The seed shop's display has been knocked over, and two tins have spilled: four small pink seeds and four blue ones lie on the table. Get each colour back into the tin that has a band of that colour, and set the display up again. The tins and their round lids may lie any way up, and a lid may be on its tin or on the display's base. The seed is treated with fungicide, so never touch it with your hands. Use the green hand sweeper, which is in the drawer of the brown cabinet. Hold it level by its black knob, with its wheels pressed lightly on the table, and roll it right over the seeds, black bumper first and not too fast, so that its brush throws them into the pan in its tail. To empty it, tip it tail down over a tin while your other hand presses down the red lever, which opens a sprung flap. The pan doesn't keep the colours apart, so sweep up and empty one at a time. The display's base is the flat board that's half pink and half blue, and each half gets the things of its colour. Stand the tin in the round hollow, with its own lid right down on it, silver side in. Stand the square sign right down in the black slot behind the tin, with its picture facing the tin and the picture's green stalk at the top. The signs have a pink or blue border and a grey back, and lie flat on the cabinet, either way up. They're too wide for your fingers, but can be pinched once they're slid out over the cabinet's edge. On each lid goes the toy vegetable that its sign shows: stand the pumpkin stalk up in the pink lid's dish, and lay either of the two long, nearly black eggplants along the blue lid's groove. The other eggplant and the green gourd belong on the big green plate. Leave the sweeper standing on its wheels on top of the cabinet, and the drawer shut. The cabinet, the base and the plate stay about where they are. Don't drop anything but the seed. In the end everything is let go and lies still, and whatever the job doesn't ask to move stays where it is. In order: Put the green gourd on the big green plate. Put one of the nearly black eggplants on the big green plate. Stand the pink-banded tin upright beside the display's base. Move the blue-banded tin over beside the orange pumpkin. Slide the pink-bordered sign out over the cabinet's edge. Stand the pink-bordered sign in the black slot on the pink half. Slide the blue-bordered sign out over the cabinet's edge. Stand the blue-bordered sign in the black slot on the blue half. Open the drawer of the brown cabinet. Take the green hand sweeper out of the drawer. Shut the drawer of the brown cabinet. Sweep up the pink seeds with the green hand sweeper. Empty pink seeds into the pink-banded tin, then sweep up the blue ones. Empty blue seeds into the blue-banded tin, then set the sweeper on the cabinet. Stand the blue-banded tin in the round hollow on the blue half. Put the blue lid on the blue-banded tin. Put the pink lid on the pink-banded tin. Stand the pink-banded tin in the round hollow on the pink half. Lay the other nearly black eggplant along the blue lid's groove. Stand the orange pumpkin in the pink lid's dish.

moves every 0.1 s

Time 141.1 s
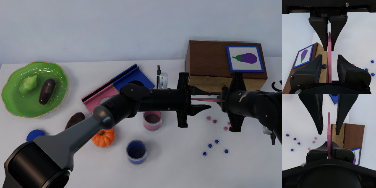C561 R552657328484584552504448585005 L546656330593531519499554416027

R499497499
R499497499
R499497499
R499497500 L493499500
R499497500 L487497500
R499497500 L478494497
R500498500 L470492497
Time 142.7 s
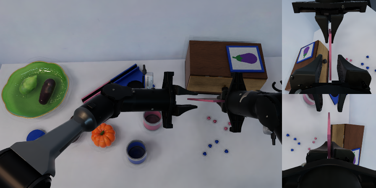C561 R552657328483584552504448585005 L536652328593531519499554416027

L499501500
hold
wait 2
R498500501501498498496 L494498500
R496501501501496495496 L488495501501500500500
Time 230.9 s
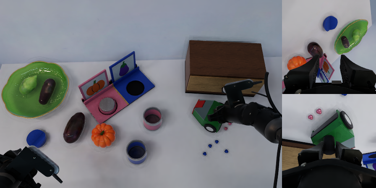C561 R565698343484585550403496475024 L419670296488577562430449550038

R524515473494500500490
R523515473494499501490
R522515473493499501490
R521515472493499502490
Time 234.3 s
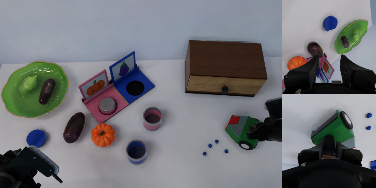C561 R591697328484588546403495475024 L419670296488577562430449550038

R497481501
R498482504
R500484506
R500486508504500500490
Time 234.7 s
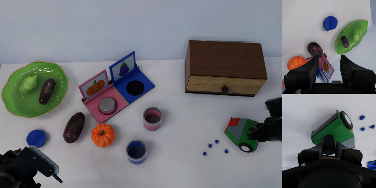C561 R590696326482589541404493474024 L419670296488577562430449550038

R501487508504500500490
R501487508504500500490
R501487508504501500490
R494487510503498500490 L504501502499499496500
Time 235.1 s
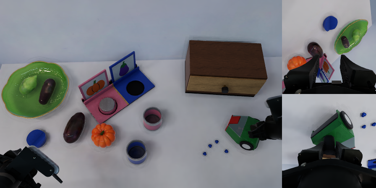C561 R590694328483588544404494474024 L419670296488577562430449550038

R486489509501494501490 L509502503497498492500
R469485512499485503490 L520505508494495482500
R454482515498478504490 L529507513490491474500
R440477517497471503490 L537510516486487466493
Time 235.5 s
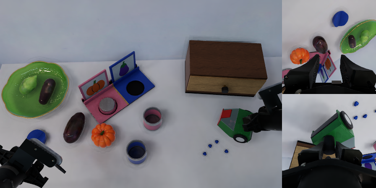C561 R580687333473587541409492459024 L425672299500582557419467548036

R432476518496468503490 L542511517483484462493
R428475518497466500490 L545511517480482462490
R427475517498465499490 L546510517479481462493
R428476517501465496490 L546510517477480464490
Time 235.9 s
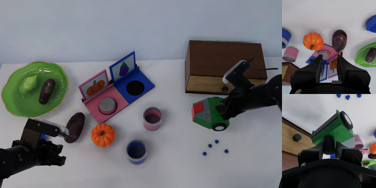C561 R556678340460587528432491427024 L439676305526586543406512531024

R429477517503464493490 L546509516475480464493
R430481518507463489490 L546509516473480466490
R432484519511462486490 L546509516472480467493
R439492520514463483490 L546507516471480468492
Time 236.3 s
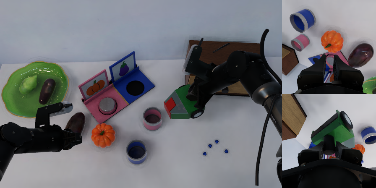C561 R531670347460590519467505406024 L454680311549582529414552498011

R445498520515464481490 L545506516470480469495
R456503518515469480490 L546506516469481470492
R464506516514474481490 L547505516468482471495
R474503506516484480490 L550505517466483472500
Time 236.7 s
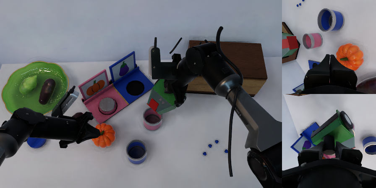C561 R515670351471593522504524403024 L468683317569570517440569459000

R481499497519491480490 L552504518465484472500
R483496490523497479490 L558503519467487473500
R482492487527499479490 L563501520470490474500
R483491489526500482490 L560497516480496480500
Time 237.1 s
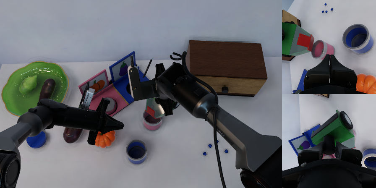C561 R509670346493591541517542411024 L486686324584553509468562428000

R485492492523499485490 L554494512490500485500
R489493497517499490490 L539493507497503490500
R493494500513499493490 L528493504500503493500
R496494502509499496490 L516495501500503496500
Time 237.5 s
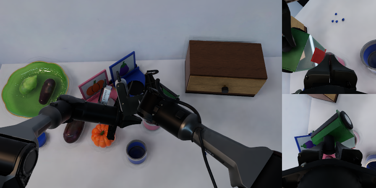C561 R506669343503583555523553418024 L498685327589546506473561426000

R497495502506498498490 L508496499500502497500
R498496502504498499490 L505497498
R498496502503498499490 L504498498
R497495502503498500490 L504498498
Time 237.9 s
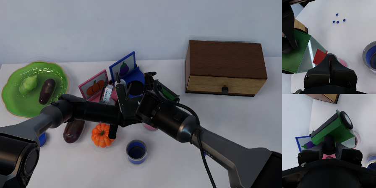C561 R506669343504582557523554419024 L499684328589545506474562426000

R498495502503497499490 L503498498
R498496502503498500490 L503498498
R498497502 L502498498
R498498501 L502498499
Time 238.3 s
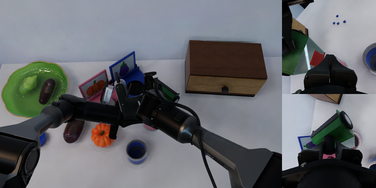C561 R505668343504581559524556421024 L500684327590544505474561425000

hold
hold
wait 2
R500503500 L504501505
R499505499501499499490 L508502509
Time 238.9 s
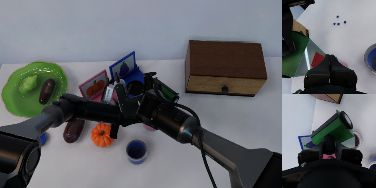C561 R505669343503581559524557421024 L501684328590544505474562426000

R499507499 L511502512
R500508499501498499490 L511502514
R500505500 L511501514
R500503500 L510501513
